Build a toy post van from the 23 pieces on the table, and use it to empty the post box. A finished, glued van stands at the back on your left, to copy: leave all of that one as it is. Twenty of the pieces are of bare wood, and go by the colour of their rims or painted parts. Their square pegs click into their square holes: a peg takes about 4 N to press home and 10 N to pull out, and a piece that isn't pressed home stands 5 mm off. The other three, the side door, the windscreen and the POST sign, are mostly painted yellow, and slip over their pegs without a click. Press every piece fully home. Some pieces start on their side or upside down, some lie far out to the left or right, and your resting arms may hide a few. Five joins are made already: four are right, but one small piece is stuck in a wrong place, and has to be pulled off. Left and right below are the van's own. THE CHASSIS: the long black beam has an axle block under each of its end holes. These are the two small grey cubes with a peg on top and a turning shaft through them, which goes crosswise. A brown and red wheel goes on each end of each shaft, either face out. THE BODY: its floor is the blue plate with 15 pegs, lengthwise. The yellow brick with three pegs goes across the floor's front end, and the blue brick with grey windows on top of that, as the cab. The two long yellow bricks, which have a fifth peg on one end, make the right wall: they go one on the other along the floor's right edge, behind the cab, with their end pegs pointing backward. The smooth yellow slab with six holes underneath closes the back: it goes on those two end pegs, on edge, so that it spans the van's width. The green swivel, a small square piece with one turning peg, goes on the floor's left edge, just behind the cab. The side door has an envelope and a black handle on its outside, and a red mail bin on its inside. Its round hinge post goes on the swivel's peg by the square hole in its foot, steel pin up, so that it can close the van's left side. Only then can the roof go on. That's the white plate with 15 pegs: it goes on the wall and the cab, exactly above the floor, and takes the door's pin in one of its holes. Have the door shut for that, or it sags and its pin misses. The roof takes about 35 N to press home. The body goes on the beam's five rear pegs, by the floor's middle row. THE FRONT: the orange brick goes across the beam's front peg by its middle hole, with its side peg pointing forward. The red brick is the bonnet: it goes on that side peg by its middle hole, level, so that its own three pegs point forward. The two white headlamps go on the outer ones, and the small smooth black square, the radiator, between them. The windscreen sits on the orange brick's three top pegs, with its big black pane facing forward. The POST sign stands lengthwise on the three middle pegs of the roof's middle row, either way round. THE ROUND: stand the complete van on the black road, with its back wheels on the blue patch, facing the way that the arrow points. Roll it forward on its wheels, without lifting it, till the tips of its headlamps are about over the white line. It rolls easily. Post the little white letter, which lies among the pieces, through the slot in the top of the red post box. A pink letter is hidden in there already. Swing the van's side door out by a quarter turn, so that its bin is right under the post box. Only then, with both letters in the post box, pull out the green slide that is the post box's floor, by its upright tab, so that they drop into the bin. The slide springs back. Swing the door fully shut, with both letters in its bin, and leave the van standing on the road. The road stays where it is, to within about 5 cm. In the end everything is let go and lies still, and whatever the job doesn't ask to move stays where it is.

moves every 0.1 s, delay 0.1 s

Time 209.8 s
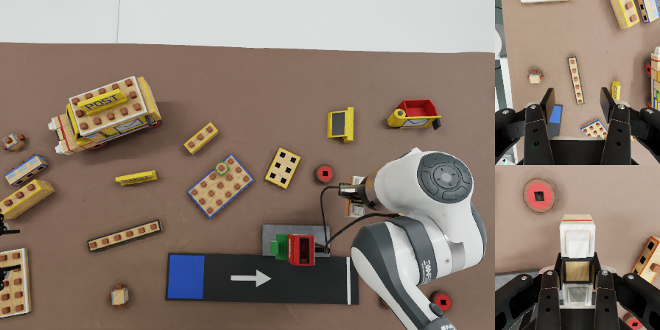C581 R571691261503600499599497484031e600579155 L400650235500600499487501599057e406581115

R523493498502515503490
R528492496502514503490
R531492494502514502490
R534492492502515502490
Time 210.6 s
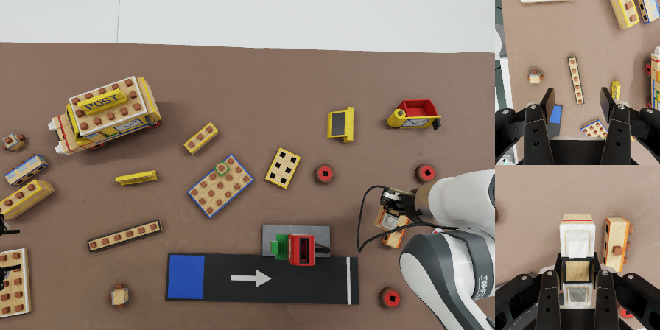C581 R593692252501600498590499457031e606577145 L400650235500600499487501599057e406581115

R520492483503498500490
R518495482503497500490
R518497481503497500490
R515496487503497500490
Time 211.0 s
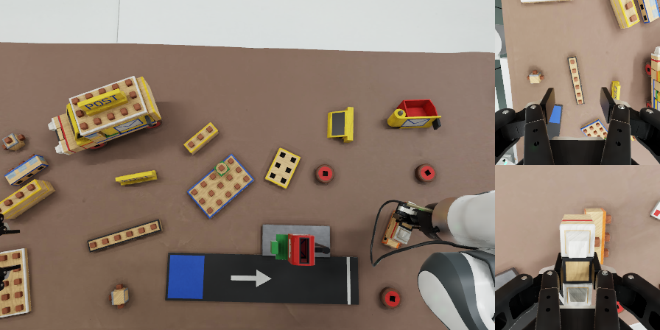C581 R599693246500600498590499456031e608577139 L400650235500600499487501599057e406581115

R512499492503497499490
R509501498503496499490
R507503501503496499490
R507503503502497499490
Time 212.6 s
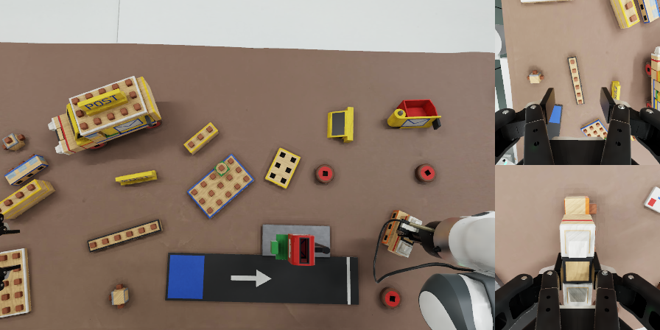C581 R602700238500600500590500457031e610577134 L400650235500600499487501599057e406581115

R503496511
R502499508
R501501504
hold
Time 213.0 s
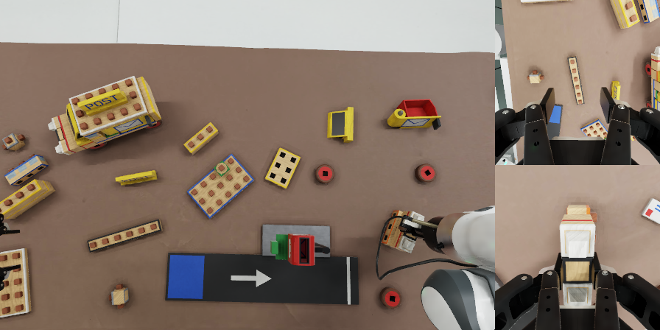C581 R603699241500600501591500459031e610577135 L400650235500600499487501599057e406581115

hold
hold
R499498499
R499498499
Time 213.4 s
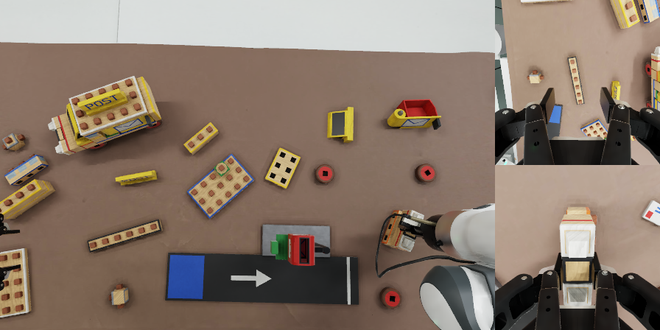C581 R603699242501600501591500459031e609577137 L400650235500600499487501599057e406581115

R499498499
R499498498
R499498498
R499498498
R499498498
R499498498
R499498498
R499498498
R499499498
R499499498
R499500498
R499500497
R499501498
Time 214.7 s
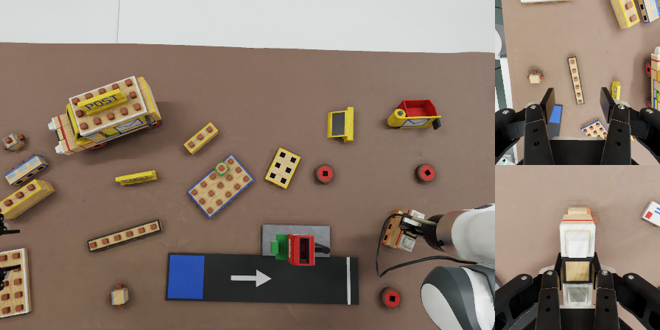C581 R603699242500600501591500459031e609577136 L400650235500600499487501599057e406581115

R499501498
hold
hold
hold
hold
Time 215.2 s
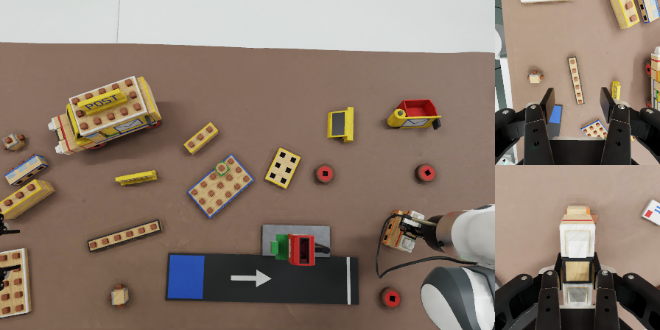C581 R603699241500600500591500459031e609577136 L400650235500600499487501599057e406581115

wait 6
R500502500499500501490
R501503500498500501490
R501505499
R501506500
R501506500
R501506501
R501505502
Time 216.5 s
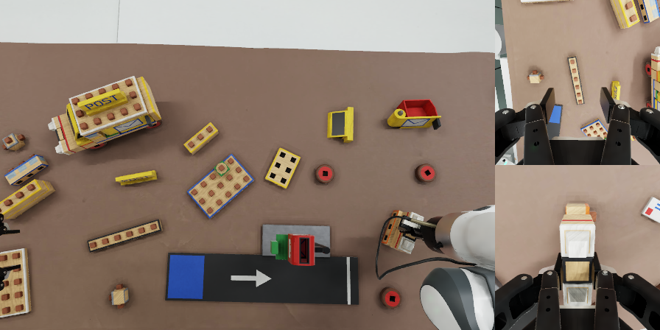C581 R603699240500600500591499459031e609577136 L400650235500600499487501599057e406581115

R501505503
R501505503
R501505503
R501506503
R501506503
R500505503
R499503504
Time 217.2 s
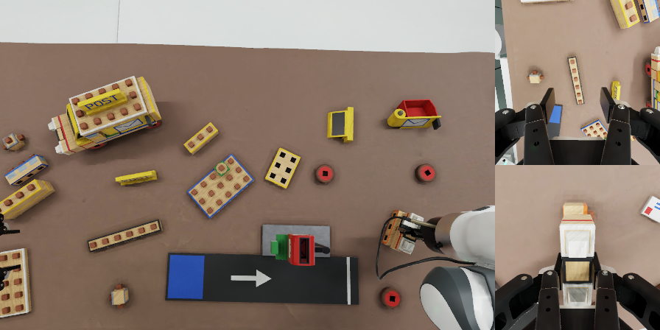C581 R604701240500600499591499460031e609577137 L400650235500600499487501599057e406581115

R498501505
R498500504
R499500503
R499500502
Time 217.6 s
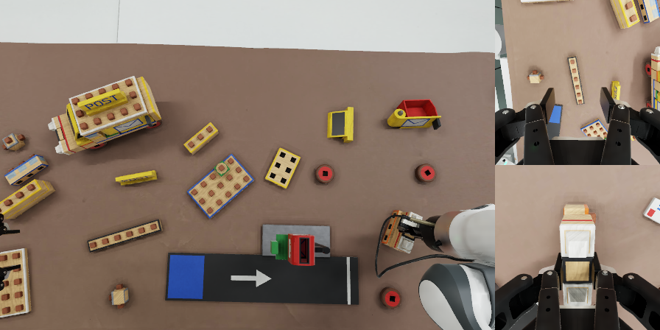C581 R604702241500600499591500459031e609577138 L400650235500600499487501599057e406581115

hold
R499501500
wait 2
R499501500
R499502500
R499502499
R500502499
hold
R500502499
R500502499
R500503499
R500504499
R500505499
R500505498
R500505498
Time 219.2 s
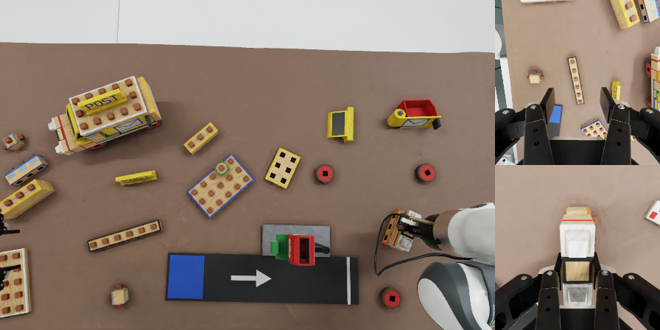C581 R604702241499600499591500459031e609577139 L400650235500600499487501599057e406581115

R500505498
R500505498
R500505498
R500505498
R500505498
R500505498
R501505498
R501505499
R502505499
R502505498
R502504497
R502501498
R502498498
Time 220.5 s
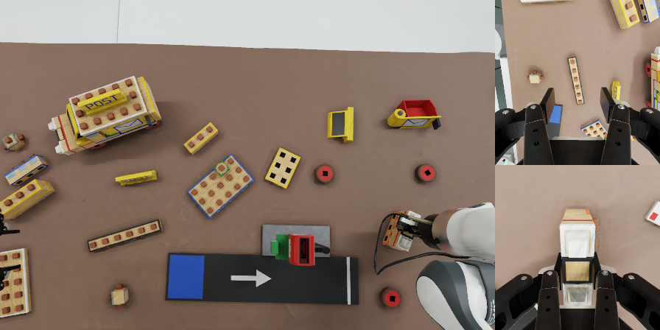C581 R604704241500600499591500459031e609577140 L400650235500600499487501599057e406581115

R503498497
R503498497
R503498497
R503498497
R503498497
R503498497
R502498497
R502498497
R501497497
R501497497
R501498497
R501498497
R501499498
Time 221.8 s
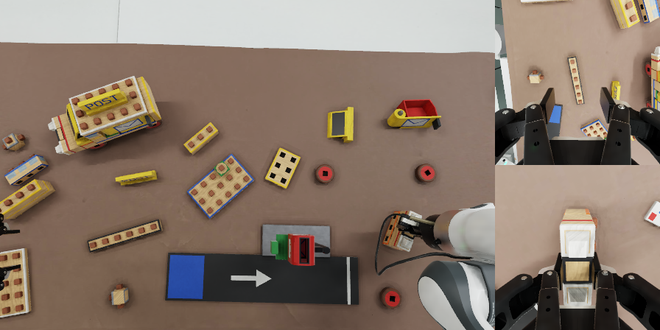C581 R605703241499600499591500459031e609577140 L400650235500600499487501599057e406581115

R501499498
hold
hold
R501501500
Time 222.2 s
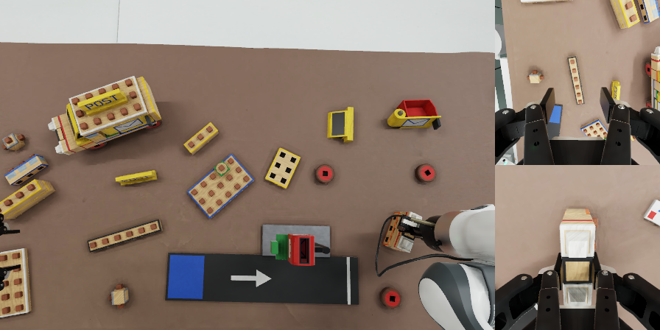C581 R605704240499600499591500459031e609577139 L400650235500600499487501599057e406581115

R501503500499500500490
R500504499
R500506499
R500507499
R500509499498500499490
R500510498
R500512498
R500513498
R500514498
R500515499
R500516499498500499490
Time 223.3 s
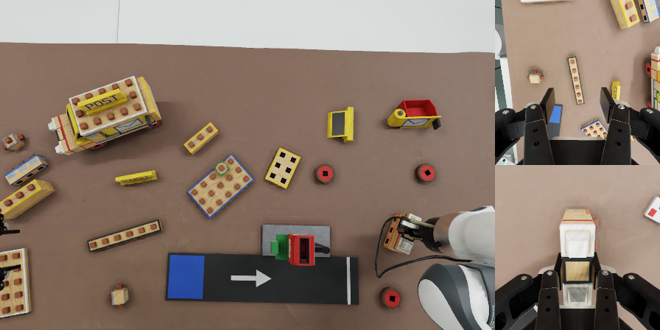C581 R605704239499600498591500459031e609577139 L400650235500600499487501599057e406581115

R500516501
R501518501
R501519500
R501521500497500499490
R501521500
R501521500
R501521500
R501521500
R501521500
R501521500
R501521500
R501521500
R501517500
R500512500498500500490
R500508500499500500490
R500504500
R500504500500500500526
R500504500500500500526
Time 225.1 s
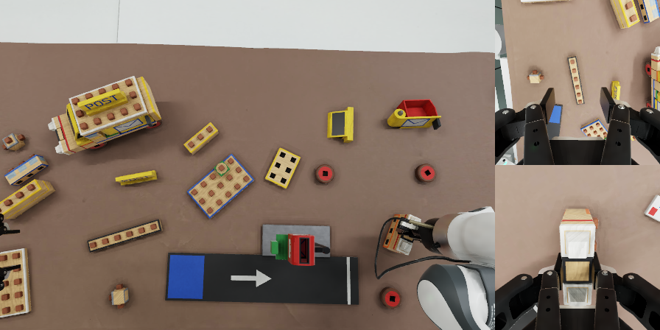C581 R605705239499600498591500460031e609577139 L400650235500600499487501599057e406581115

R500504500500500500526
R500503501500500500519
R500500504501500500507
R500499506
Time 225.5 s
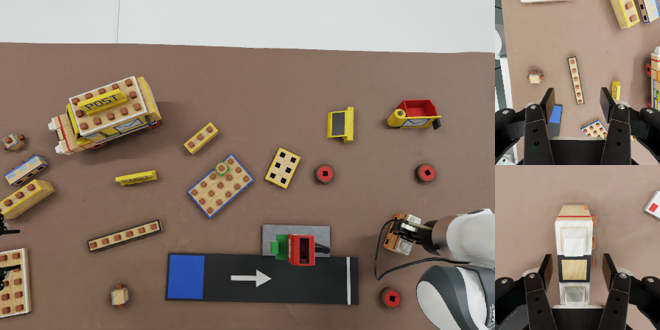C581 R605706238499600497592500460057e609577139 L400650235500600499487501599057e406581115

R499499506
R499500504
R499500503
R499500502
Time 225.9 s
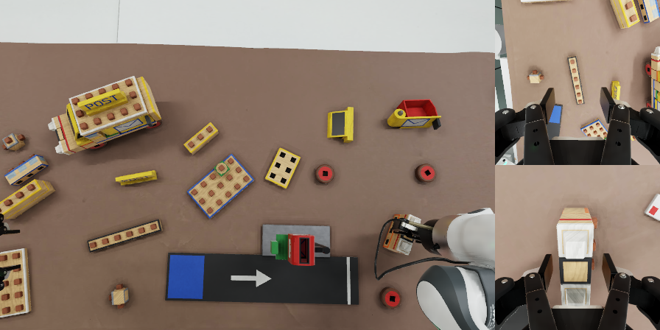C581 R605706238499600498592500460057e609577139 L400650235500600499487501599057e406581115

R499500502
R499500502
hold
hold
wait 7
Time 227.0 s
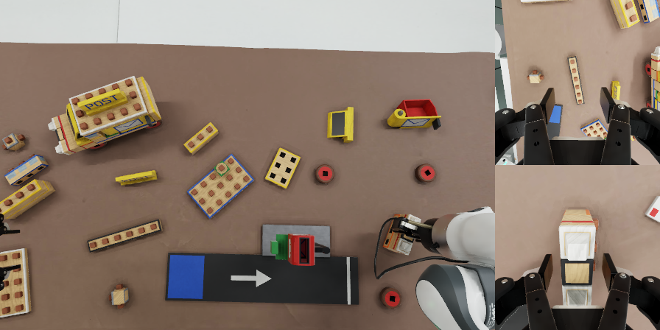C581 R605706239499600498592500460057e609577139 L400650235500600499487501599057e406581116

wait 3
R500490499 L495506505500502501500
R500480500 L490512509500505501500
R498466499 L487516512499511502500
R496454497 L483520513497517503500
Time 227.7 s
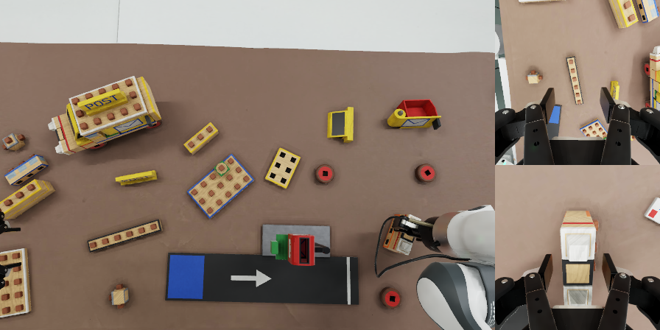C581 R605703240499600497592499460057e609577138 L399651237501600499489501599057e406581117

R495453494 L483518510497518503500
R492451491 L483515509497519504500
R489450489 L484512509497519504500
R487449488502501500500 L484509508497520505500
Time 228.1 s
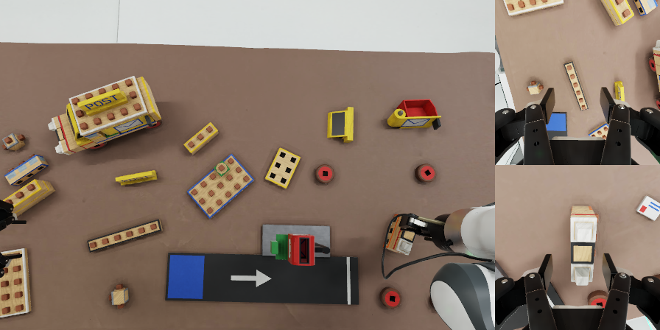C581 R603692241499600497592500461057e610577133 L397656239500600497503503600057e405580121

R490462490 L487505507498515504500
R489462490 L487505507498516504500
R487461489 L486506508498517504500
R485456489501502500500 L485507508497519504500
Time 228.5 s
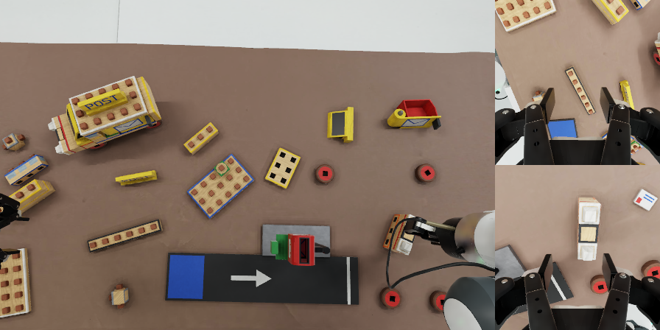C581 R600680239499600498592500462057e610578126 L395659241497600495517506598057e404579125

R488465490 L486505507498515504500
R487463490 L486505508498515504500
R486461488 L486505508497517504500
R483456488502502500500 L485506508497519504500
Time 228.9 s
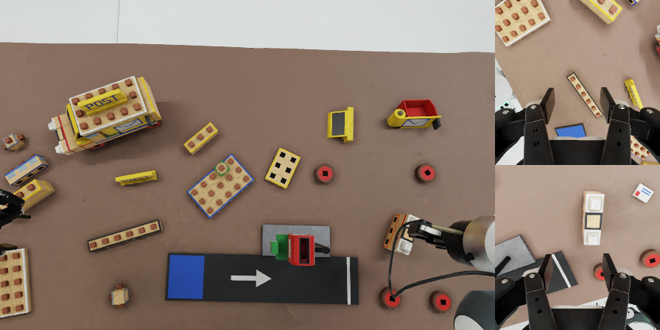C581 R595668238500600498592500462057e610579122 L393661242495600493532508594057e403579128

R487465490 L487505507497515503500
R486463489 L487505508497516503500
R485462488 L486506508497518504500
R485462488 L485506508497519504500
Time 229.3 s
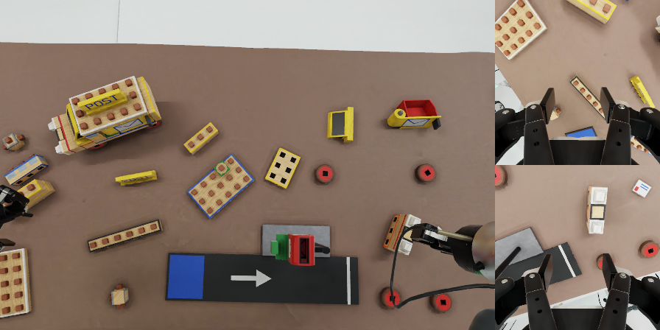C581 R592659237500600500592500462057e610579119 L392663244493599492543511590057e402578130

R489471490 L484507509496522504500
R494483492 L483508510495525504500
R498492493 L483509511494527504500
R500497492 L483510512493528503500
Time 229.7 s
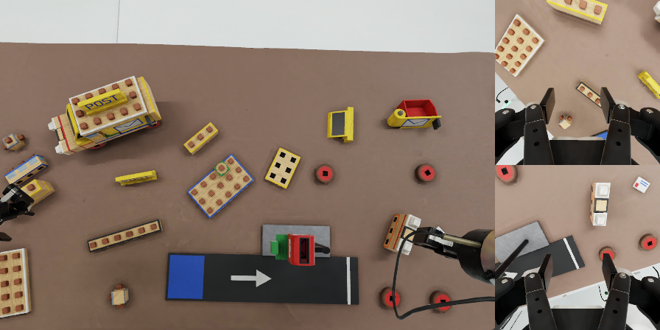C581 R588651236500600500592500462057e610579118 L389666246489599490562515577057e402578134

R500498492 L483510512493528503500
R500497493 L482510513492528503500
R500497493 L482510512492528503500
R501498494 L482510512492528503500
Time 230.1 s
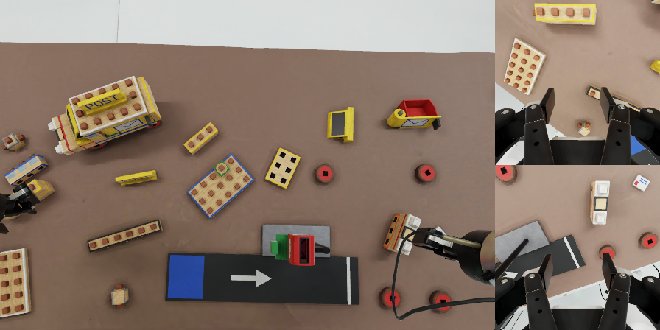C581 R588651236500600500592500461057e610580118 L387669248486598487578520560057e401578139

R502499496 L482509512492529503500
R502501497 L482509512492529503500
R502503499 L483508512491528502500
R501503500 L483508511491528502500
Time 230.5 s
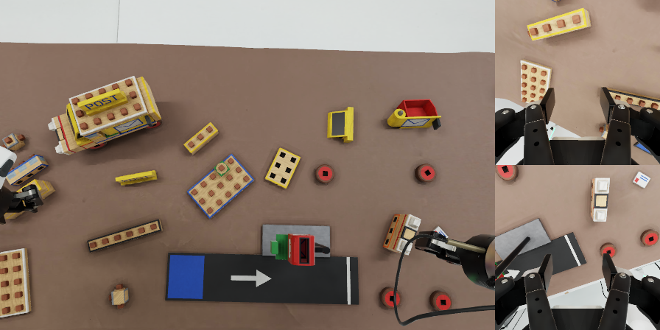C581 R588650234499600500592501460057e611580117 L384673250481597484590524535057e401578145

R501502501 L482509511490528502500
R501501502 L482509511490528502500
R501500503 L482509511490528501500
R501500503 L481509511489528501500
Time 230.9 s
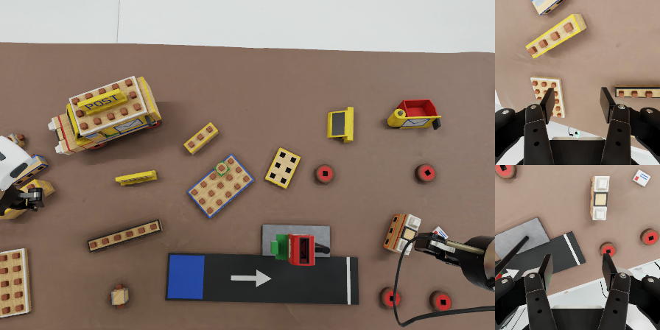C581 R588651234499600500592501460057e612580116 L381677253476595481597525505057e400579151

R501500503 L481509511489527501500
R501500503 L481509511489527501500
R501500502 L481509511488527501500
R501500502 L481509511488527501500
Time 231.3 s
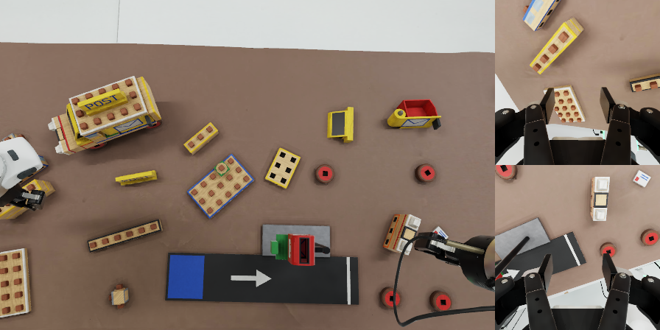C581 R588650234499600500592501460057e612580116 L379680255473594478595523482057e400580156

L481509511487527500500
L480510511487527500500
L479511511487527500500
L479511511486526500500
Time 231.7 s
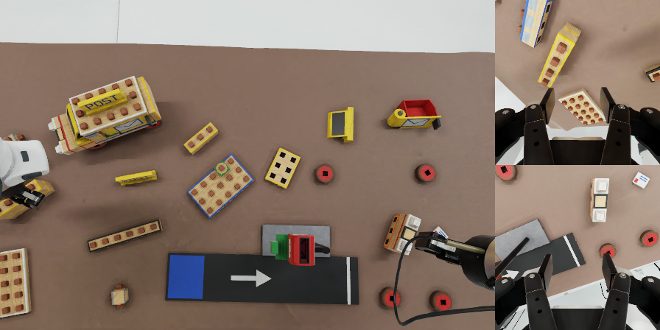C581 R588650234500600501592501460057e612580116 L375685258468592475586517453057e400582162

L478512511486526500500
L477513511486526500500
L476515510486525499500
L477515509487522499500
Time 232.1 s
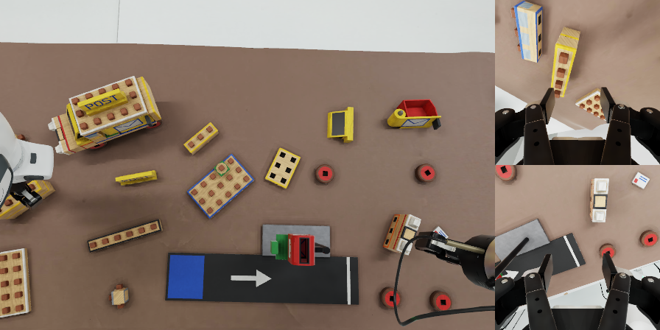C581 R588650234500600501592501460057e612580116 L372689260464589473575510434057e400584168

L478513509489519500500
L479511507493513500500
L481509505496509501500
L482507503497506501500
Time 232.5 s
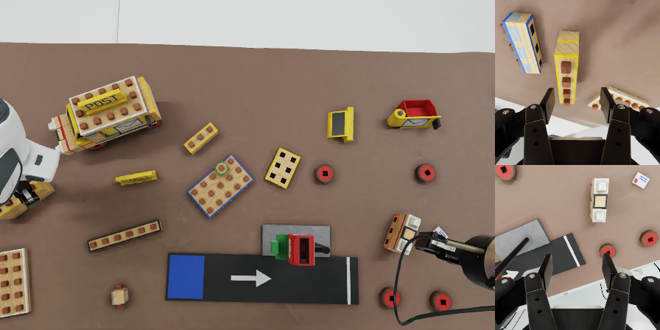C581 R588650234500600501592501460057e612580116 L369695262462587470564502423057e400586173

L482505502498505501500
L483505501498505501500
L483506501499505501500
L484505501499505501500
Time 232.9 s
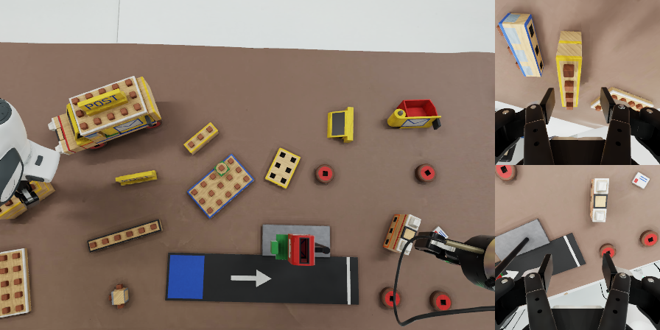C581 R588650234500600501592501460057e612580116 L368697262461587469563501422057e399587174

L485503500499505501500
L487501500499504501500
L488500499499504501500
L488499499499504501500
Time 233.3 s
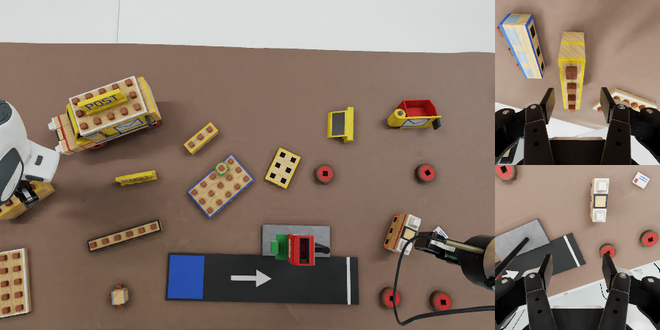C581 R588651234500600500592500460057e612580116 L367698262461587470562500422057e399587175

L488499499499504501500
L490500499499503501500
L494500499
L498500499
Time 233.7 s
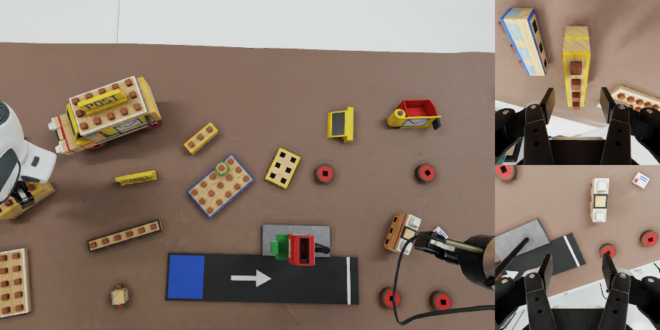C581 R588651234500600500592500460057e612580116 L364698262460586470560500420057e399587175

hold
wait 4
L497508497
L494515495
L492518494
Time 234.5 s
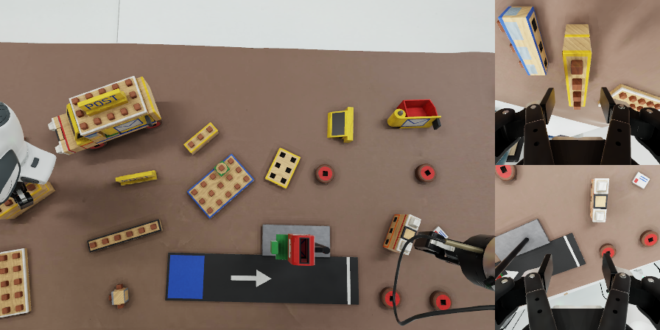C581 R588651234500600500592500460057e612580116 L364699262459586470559500420057e399587175

L491519494
L491517495
L492514496
L492512497
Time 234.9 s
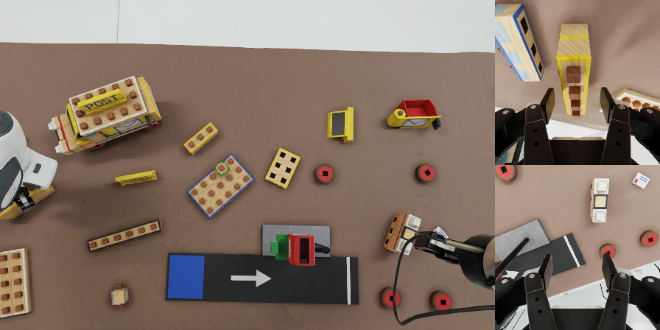C581 R588651234500600501592500460057e612580116 L362704260459586470559500419057e398587175

L493509498501499500500
L493509499
L493509499
L493510498
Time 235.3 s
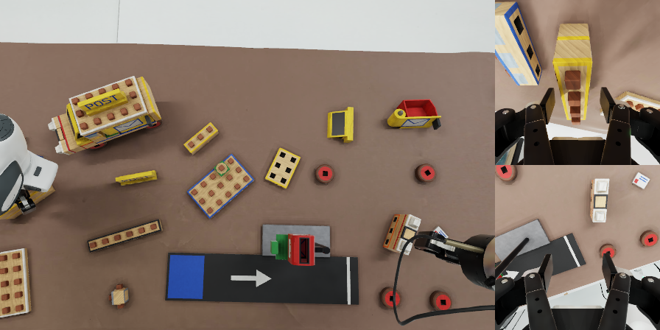C581 R588650234500600501592500460057e612580116 L361706259460587471558500419057e398587176

L494508499
L495506499
L495504500
L496503501
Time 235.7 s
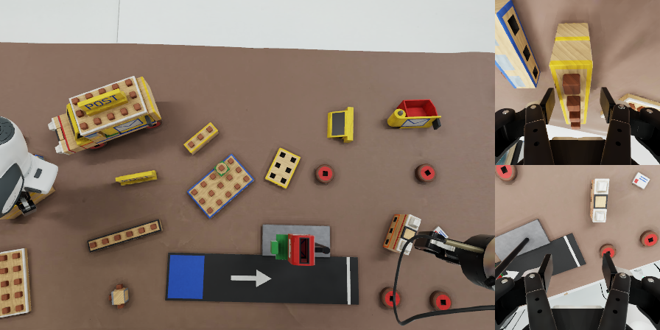C581 R588650234500600501592500460057e612580117 L360708259460587471558500419057e397588176

L496502501
L496502501
L496502501
L498502501
hold
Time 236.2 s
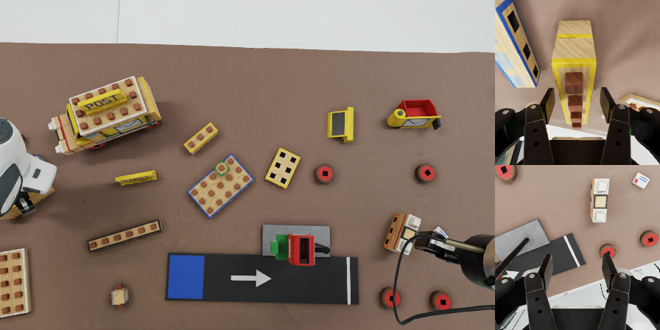C581 R588651235500600500592500460057e612580117 L359709258460587471559500419057e397588176

hold
hold
L501499502
L501499502
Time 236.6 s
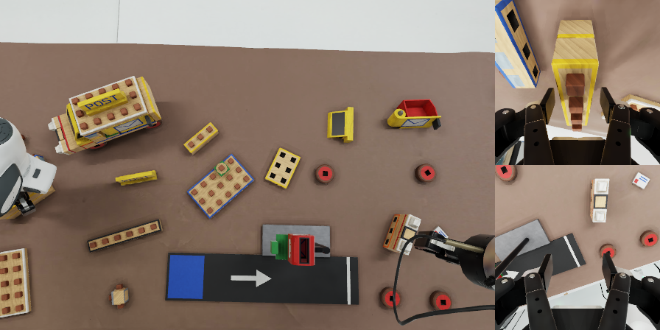C581 R588650235500600500592500460057e612580117 L359709258460587471559500419057e397588177

L501499502
hold
hold
hold
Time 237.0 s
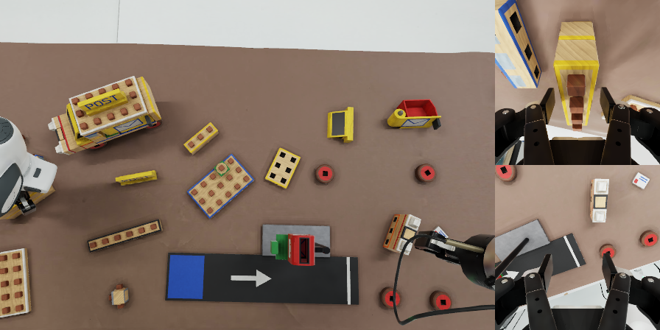C581 R588650235500600500592500460057e612580117 L359709259460587471559501419057e397588177

hold
L499500499499500501460
L499499499499500501460
L500499499499500500460
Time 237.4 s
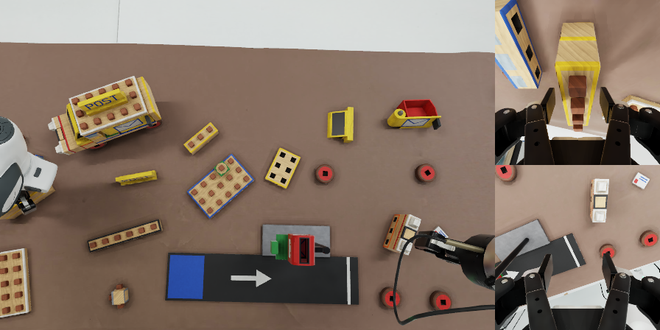C581 R588650235500600500592500460057e612580117 L359709259459587471559501419048e397588177

L500499498499500500460
L500499498500500500468
L500499498500500500468
L500499498500500500468
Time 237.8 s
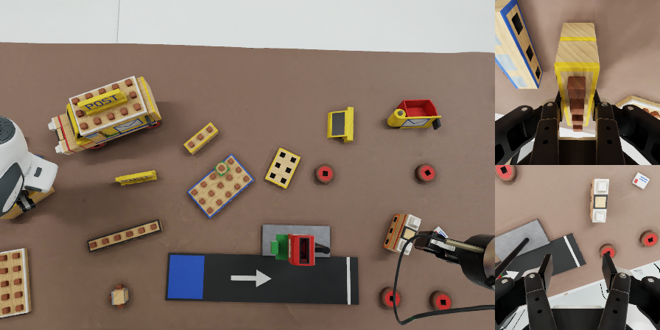C581 R588651235500600500592500460057e611580117 L359709259459586471559501419032e397588177

L500499498
L500499498
hold
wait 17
L500499502
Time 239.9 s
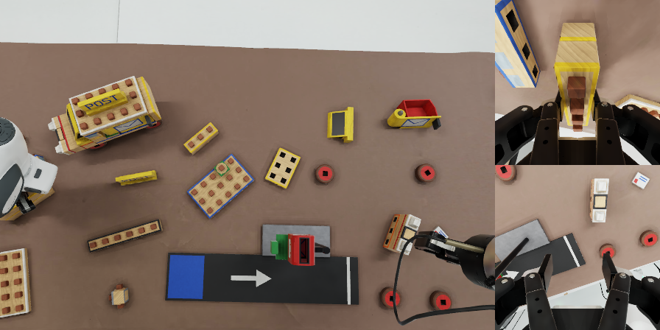C581 R588650234500600500592500460057e611580117 L359709258459586470559500419032e397588176

L500499502
L500499502
L500490502
L501480502
L513469503499501499490
L526460503
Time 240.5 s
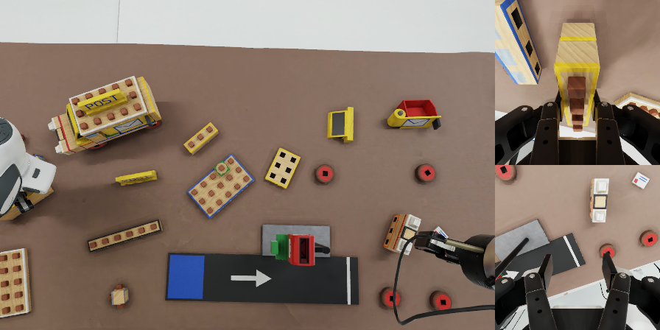C581 R588650234500600500592500460057e611580117 L359705259459586471559502419032e398587174

L539463505497503494490
L548470506497504490490
L551478506496504488490
L536487505496503490490
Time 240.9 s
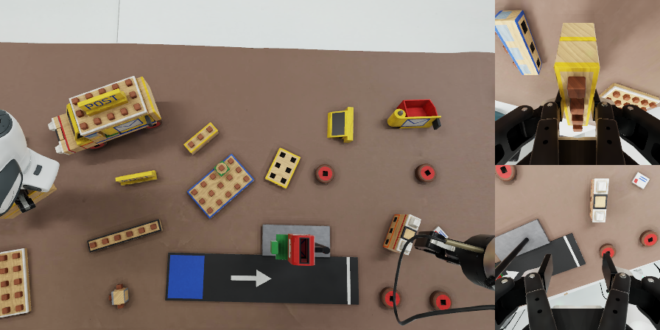C581 R588650234500600500592500460057e611580117 L369696260460587472557500418032e400585170

L537491505495504489490
L541492506495505486490
L548490506494505484490
L538492506495504488490
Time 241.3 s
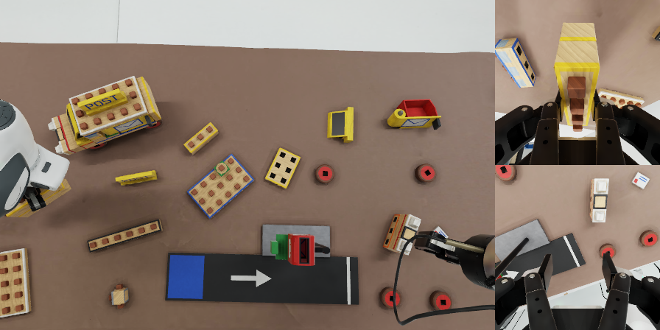C581 R588650234500600500592500460057e611580117 L381692260468590471553492416032e401584169

L539492507495505487490
L544493507495506485490
L550493508495507482490
L539496508495506486490
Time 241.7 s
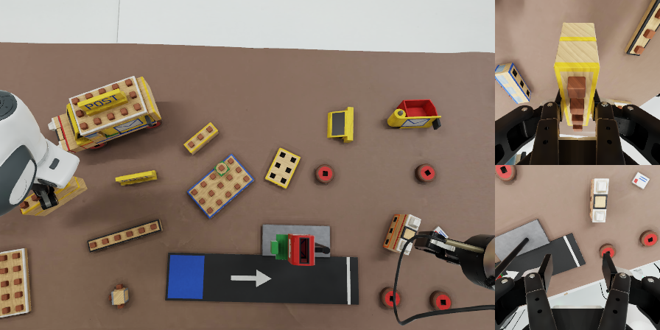C581 R588650234500600500592500460057e611580117 L392689261477592470548484414032e402584169

L540497509495506485490
L545498509495507483490
L548499510495508481490
L552500512495509480490
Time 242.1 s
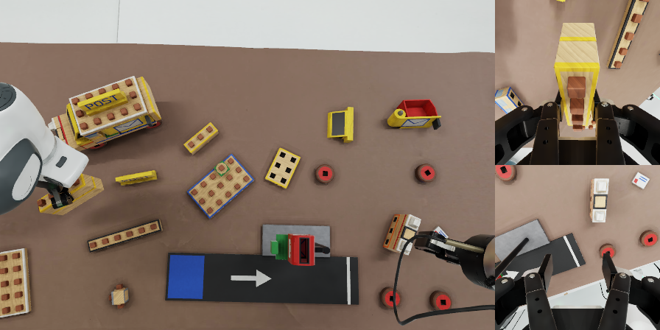C581 R588650234500600500592500460057e611580117 L401687261485594469542478412032e403584169

L554501513495509479490
L550503513495508480490
L551504514496509480490
L553504514496509478490
